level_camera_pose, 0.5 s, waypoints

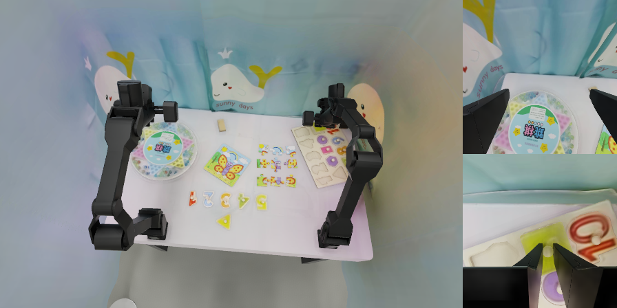R 400 904 611, 3 94 34, 100 0 -9, 8. L -251 654 512, 1 62 78, 100 1 -2, 86. Camera 953, 1 89 46, 100 -1 0
R600726403503594534600500491008 L437663378501562578600501498086

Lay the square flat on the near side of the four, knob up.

R561725390493594533598500521000 L437663378501562579600501498086
